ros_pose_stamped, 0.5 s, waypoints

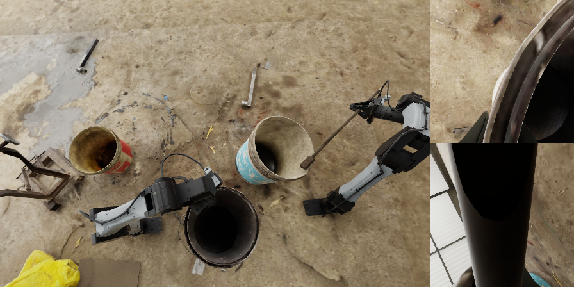R 413 -621 167, 62 67 -41, -49 -8 -87, 12. L 79 84 290, 8 -30 -95, -81 -58 12, 17. Camera 1 -3 1005, 35 4 -93, -10 -99 -8
right_pose: {position: {x: 0.4135, y: -0.6212, z: 0.1668}, orientation: {x: -0.725, y: 0.423, z: -0.119, w: 0.531}}
right_gripper: {position: 0.0121}
left_pose: {position: {x: 0.0787, y: 0.0842, z: 0.2895}, orientation: {x: 0.883, y: -0.443, z: 0.102, w: 0.118}}
left_gripper: {position: 0.0168}

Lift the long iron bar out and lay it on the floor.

right_pose: {position: {x: 0.4287, y: -0.6735, z: 0.0685}, orientation: {x: -0.828, y: 0.377, z: -0.131, w: 0.393}}
right_gripper: {position: 0.0000}
left_pose: {position: {x: 0.0677, y: 0.0105, z: 0.2910}, orientation: {x: 0.883, y: -0.404, z: 0.197, w: 0.134}}
left_gripper: {position: 0.0000}
